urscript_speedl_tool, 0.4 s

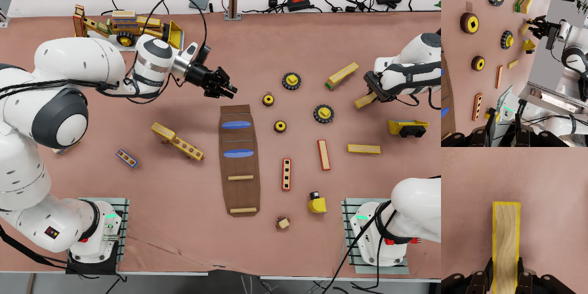R 626 1026 560, -2 100 0, -48 0 88, 31. L 20 843 484, 88 33 -35, 41 -89 19, 29. Camera 1057, -2 95 31, 100 3 0

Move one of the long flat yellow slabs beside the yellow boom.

speedl(in_tool([0.000, 0.000, -0.001, 0.00, 0.00, 0.00]), a=5) # right
rq_move(255) # right
speedl(in_tool([0.000, 0.000, 0.000, 0.00, 0.00, 0.00]), a=5) # left
rq_move(170) # left
